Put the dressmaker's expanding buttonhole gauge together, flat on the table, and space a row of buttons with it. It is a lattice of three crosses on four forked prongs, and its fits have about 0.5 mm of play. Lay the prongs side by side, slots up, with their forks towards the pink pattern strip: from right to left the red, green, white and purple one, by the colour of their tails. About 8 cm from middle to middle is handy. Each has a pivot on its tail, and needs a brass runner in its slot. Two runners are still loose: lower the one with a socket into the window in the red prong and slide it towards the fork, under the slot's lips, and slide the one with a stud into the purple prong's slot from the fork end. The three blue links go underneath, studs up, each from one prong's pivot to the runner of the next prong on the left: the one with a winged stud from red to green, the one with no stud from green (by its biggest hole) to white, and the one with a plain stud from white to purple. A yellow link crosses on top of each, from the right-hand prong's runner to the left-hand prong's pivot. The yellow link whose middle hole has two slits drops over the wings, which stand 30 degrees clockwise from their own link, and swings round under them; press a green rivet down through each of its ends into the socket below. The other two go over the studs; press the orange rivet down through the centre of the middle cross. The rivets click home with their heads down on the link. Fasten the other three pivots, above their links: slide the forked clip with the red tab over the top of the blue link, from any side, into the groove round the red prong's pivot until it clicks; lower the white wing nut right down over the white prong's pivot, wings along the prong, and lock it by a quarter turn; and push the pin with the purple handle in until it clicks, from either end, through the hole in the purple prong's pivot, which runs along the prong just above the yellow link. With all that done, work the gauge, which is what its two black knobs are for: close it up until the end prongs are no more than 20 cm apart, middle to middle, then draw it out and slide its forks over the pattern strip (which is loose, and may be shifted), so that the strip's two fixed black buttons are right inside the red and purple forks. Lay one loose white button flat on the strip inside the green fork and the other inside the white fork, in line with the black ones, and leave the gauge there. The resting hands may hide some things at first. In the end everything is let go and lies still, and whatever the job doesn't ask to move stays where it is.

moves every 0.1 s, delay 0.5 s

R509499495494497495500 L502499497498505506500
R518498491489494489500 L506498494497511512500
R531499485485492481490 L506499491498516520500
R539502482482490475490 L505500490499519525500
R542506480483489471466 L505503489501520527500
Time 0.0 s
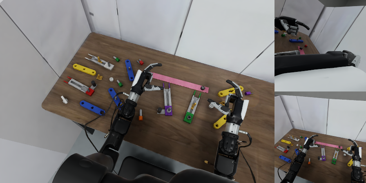C564 R592650326426488566563451561096e582679219 L529659349599490507490455589095e469676259

R542508480485489470471e564469491 L505506490503521527500
R540510481487489469477e553468491 L506508491505521527500
R540510482489489468491 L505509493507521527500
R542512480491489467500 L506509493510521526485
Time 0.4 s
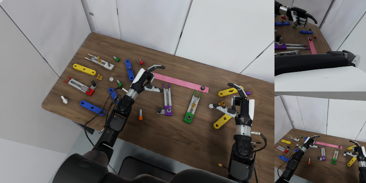C564 R598653322420512559549456575092e596676215 L531660346599508491511460591095e462674264

R542514479493489467500 L507509492512521526485
R540513479496489467500 L507509491514521524483
R540512479499489467500 L508509490515522523490e503478531
R533506483501492474500 L508510490517521521485e507481526
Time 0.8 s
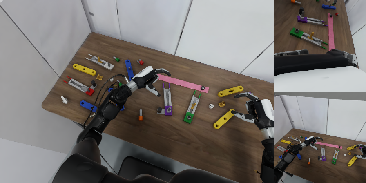C564 R612657314425553539519460590051e619664209 L534664341584542466549468581095e451666279

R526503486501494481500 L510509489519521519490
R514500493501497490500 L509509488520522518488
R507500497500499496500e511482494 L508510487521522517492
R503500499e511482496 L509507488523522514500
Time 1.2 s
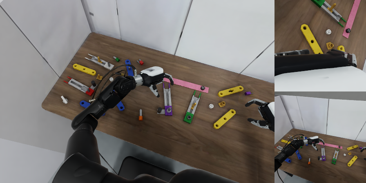C564 R626661306452584525487466593048e633652203 L536669338554572457577478559075e447656293

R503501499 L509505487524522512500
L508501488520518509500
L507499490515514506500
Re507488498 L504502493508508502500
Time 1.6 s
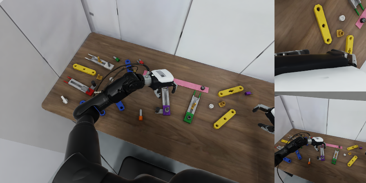C564 R633662301470593522473469591048e637646199 L538674334526590465593486535057e450651300

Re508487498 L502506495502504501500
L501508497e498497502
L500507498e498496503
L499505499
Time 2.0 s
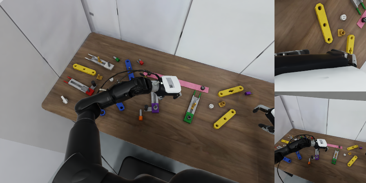C564 R633663301471593522472470591048e640641197 L541677330504600493600496505053e452647304

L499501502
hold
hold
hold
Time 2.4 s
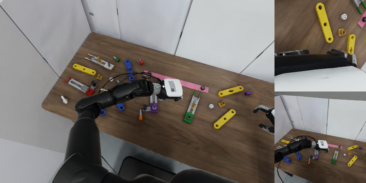C564 R634663301471593521473471592048e641639197 L542678327503600497600497498053e452647305

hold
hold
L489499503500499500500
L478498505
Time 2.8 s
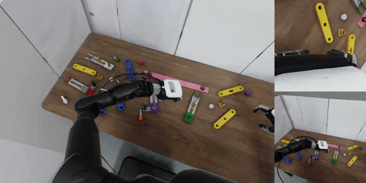C564 R633663301471593522473470592048e641638197 L541679328502600497600498498053e451646305

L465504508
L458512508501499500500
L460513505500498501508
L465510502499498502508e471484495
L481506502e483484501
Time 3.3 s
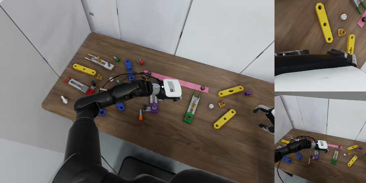C564 R634663301471593522473470592048e642638197 L541679328502600497600498499053e451646305

L490506503
L498504503
L501504500
L501504499
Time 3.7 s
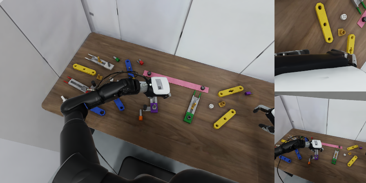C564 R634663301471593522473470592048e642638197 L529680332504600499600496500053e440643302

L502502498e499496503
L502501498e499496503
hold
hold
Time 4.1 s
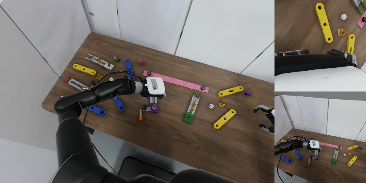C564 R634663301471593522473470592048e642638197 L523682333502600498600498501053e435639302

hold
hold
L501507498
L501513498
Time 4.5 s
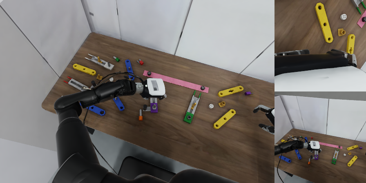C564 R634663301471593522473470592048e642638197 L524684332502600498600498500053e435639303

L501516497
L501514495
L502512495e501498502
L501511497e500496503
L498510498
L499506501
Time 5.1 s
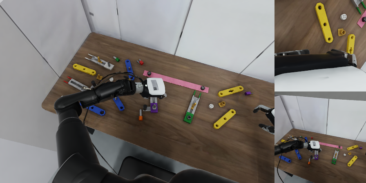C564 R634663301471593522473470592048e642638197 L524684333503600499600497501053e435639303

L500507501
L500507500
L499506500
L500504501e500495504
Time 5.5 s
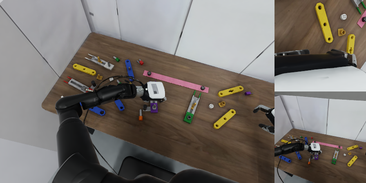C564 R634663301471593522473470592048e642638197 L524690331503600497600497500053e436640303

L501503500e500495504
L500502500
L500500502501500500464
L499500501500500500464
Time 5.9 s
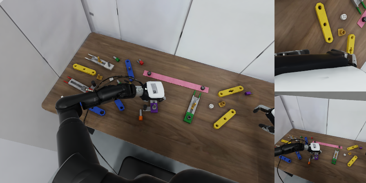C564 R634663301471593522473470592048e642638197 L524691332503600498600497501053e436640303

L499500500500499500484
L499501500500500500491
L499501501500500500491
L500500500500500500491
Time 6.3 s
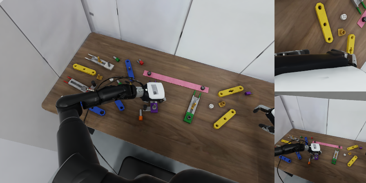C564 R634663301471593522473470592048e642638197 L524692332502600498600498500053e437639303

L499500500
hold
hold
hold
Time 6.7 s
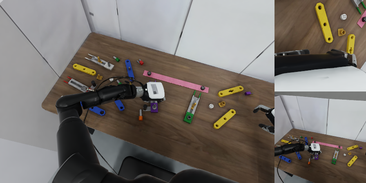C564 R634663301471593522473470592048e642638197 L524692332503600498600497501036e436639304

hold
L500484500
L501468500
L494470509501514499490
L487478519503527497490
L482497522502522500490
L484508522503513502490
L494507515503507502490
L501504508502503501490
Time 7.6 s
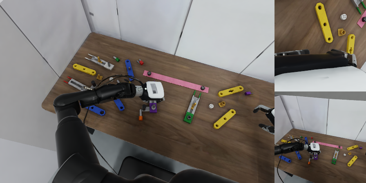C564 R634663301471593522473470592048e642638197 L523688331501600496600499497036e435635305

L506501503e510488509
L507502500e510488509
L504500501
L505497503
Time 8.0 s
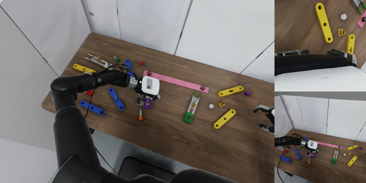C564 R634663301471593522473470592048e642638197 L517688336502600497596497473036e438621314

L506495502
L506496501
L505496501
L505497502
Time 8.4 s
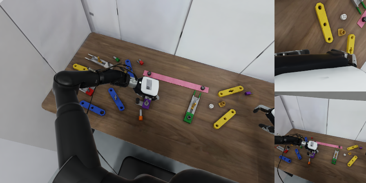C564 R634663301471593522473470592048e642638197 L517690336501600497595498470036e441617317

L504497501
L503498500
L502499500
L501499501
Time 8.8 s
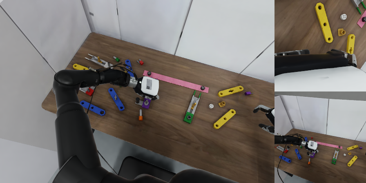C564 R634663301471593522473470592048e642638197 L517690337500600497595499470036e441616317

hold
hold
hold
hold
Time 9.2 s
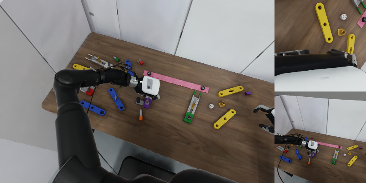C564 R634663301471593522473470592048e642638197 L518690337501600497595498470036e442616317

L500502499
L500504499
L500505499
L499507499e507493505
L498507499e509491506
L497507500
L499503502
L500501502
L500501501500500500528
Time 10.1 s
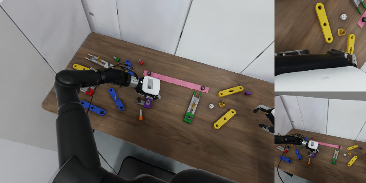C564 R634663301471593522473470592048e642638197 L519690337503600497595496470036e442616317

L499501500500500500528
L499501500500500500515
L497503499500500501505
L497503499
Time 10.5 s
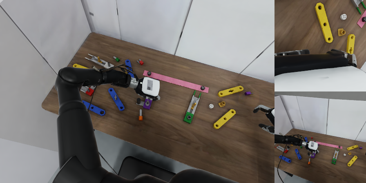C564 R634663301471593522473470592048e642638197 L518692337502600497595497470036e444615319

L498502499500500501505
L498502500500500501505
hold
hold
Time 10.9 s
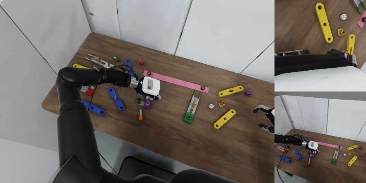C564 R634663301471593522473470592048e642638197 L519691337503600497595496470049e445614319

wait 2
L499496500
L499491500
L497477501
L495463503501499500500e491466502
L476459519503489499500e476461495
L458462533506480499500
L441478543506474501496
L435490544506472501500
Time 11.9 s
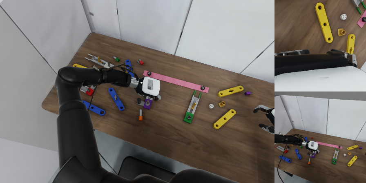C564 R634663301471593522473470592048e642638197 L519691337502600497595497470050e444614319

L435498541505471501500
L435502539504471502500
L435502540504471502500
L436502540505472502500
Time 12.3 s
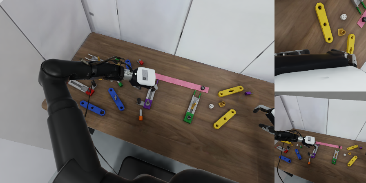C564 R634663301471593522473470592048e642638197 L510676345505600501599496486050e436602317

L437502540505472503500
L437502539504472504500
L440502539503472504500e497513496
L442502540503473504500e501516499
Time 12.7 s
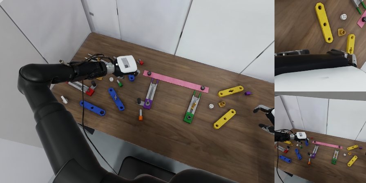C564 R634663301471593522473470592048e642638197 L488675362502600509597496524050e425600310

L442505540503472503500
L444510539503473503500
L462517529502480503500
L478524519501488502500
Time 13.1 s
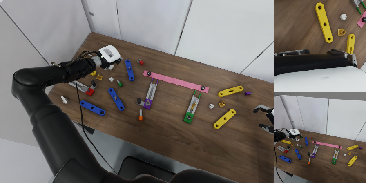C564 R634663301471593522473470592048e642638197 L468675377495599514584496554050e421600308

L495522507500495500500
L501516501
L503509500
L502507500
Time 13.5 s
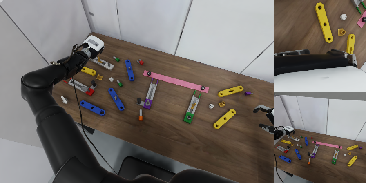C564 R634663301471593522473470592048e642638197 L443676395483597515555496584050e424607309

L502505500
L503503499
L503502500
L503501500
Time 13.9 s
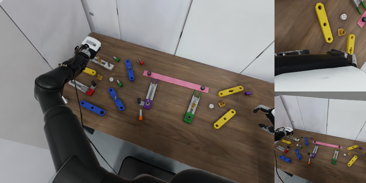C564 R634663301471593522473470592048e642638197 L438682399480597514547497588050e429613311

L503501500
L503501500
L503501500
L502501500
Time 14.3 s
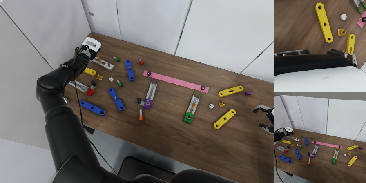C564 R634663301471593522473470592048e642638197 L438683399480597514547497588050e430615311

hold
hold
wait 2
L500507500
L501513500499501500500
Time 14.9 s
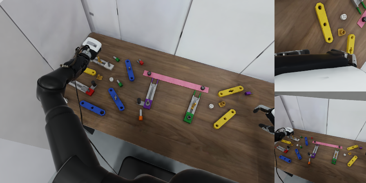C564 R634663301471593522473470592048e642638197 L439683399481597514548496588050e430615311

L502517499
L502512500
L501510500
L500508500
L500507499
L500507499
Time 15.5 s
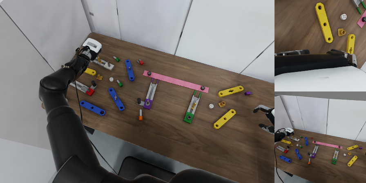C564 R634663301471593522473470592048e642638197 L439686399481597514548496588050e431617311

L500507500
L500507500
L501506500
L501505500
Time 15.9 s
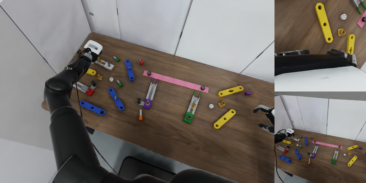C564 R634663301471593522473470592048e642638197 L439689399481597514548497588050e434620312

L500503500
hold
L500500500500500500470
L500500500500500500470
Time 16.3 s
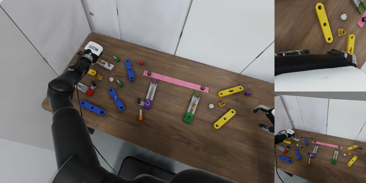C564 R634663301471593522473470592048e642638197 L439692399481597514548497587050e435622312

L500500500500500500489
L500500500500500500490
L500500500500500500490
L500500500500500500490
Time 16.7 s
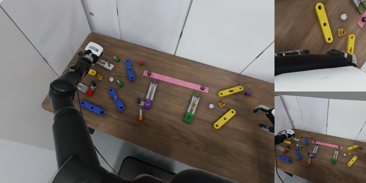C564 R634663301471593522473470592048e642638197 L439693399481597514548497587043e436623312

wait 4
L500482500
L499465500500501501490
L514451492500507501490
L526439490503511501490
L544449483504517500490
L555464477503521499490
L561480472502523499490
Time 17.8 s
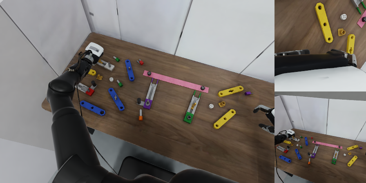C564 R634663301471593522473470592048e642638197 L441692397482598511549499587036e434620311

L563487471502523499490e495496496
L563490472502523499490e499502499
L565494470500522497490
L565497469500523498490
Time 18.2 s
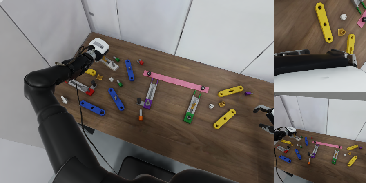C564 R634663301471593522473470592048e642638197 L453677390483597515564499577036e425607309

L568496469500524499490
L570494469501524498490
L569492470501524498490e520508513
L569493470501524498490e523510514
